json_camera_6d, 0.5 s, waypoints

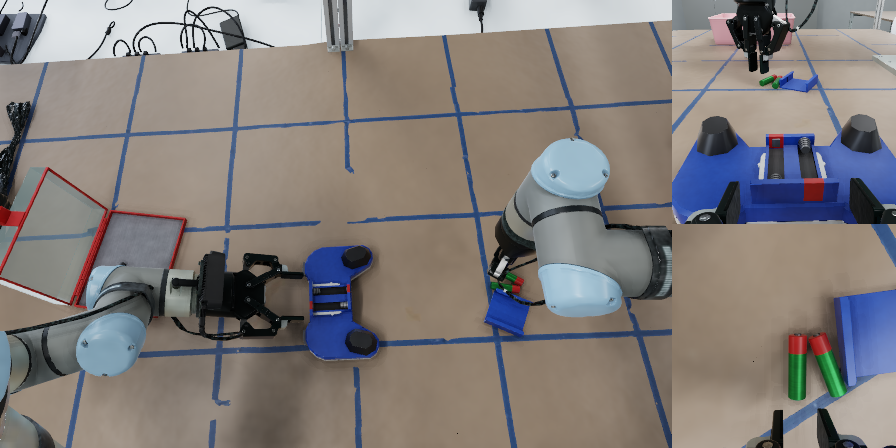R 286 64 808, 6 42 91, -54 78 -32, 25. L -60 125 789, 97 8 25, 4 91 -42, 73. Camera 823, -6 -41 -91
{"right": {"position": [0.286, 0.064, 0.808], "rotation": [0.843, 0.468, -0.266, -0.536, 0.780, -0.324], "gripper": 0.025}, "left": {"position": [-0.060, 0.125, 0.789], "rotation": [0.258, -0.412, -0.874, 0.037, 0.908, -0.417], "gripper": 0.073}}

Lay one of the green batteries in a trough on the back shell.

{"right": {"position": [0.286, 0.064, 0.808], "rotation": [0.843, 0.468, -0.266, -0.535, 0.781, -0.323], "gripper": 0.025}, "left": {"position": [-0.050, 0.128, 0.796], "rotation": [0.255, -0.413, -0.874, 0.037, 0.907, -0.418], "gripper": 0.074}}
